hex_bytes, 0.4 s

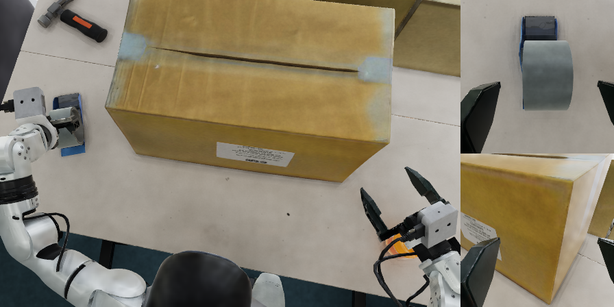R 261 671 149, -43 14 89, 90 0 43, 82. L -364 807 305, -10 83 55, 98 -1 19, 80. Camera 919, 0 96 29, 100 0 0

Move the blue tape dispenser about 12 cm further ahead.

8008008008008008000008037FD813800800800000
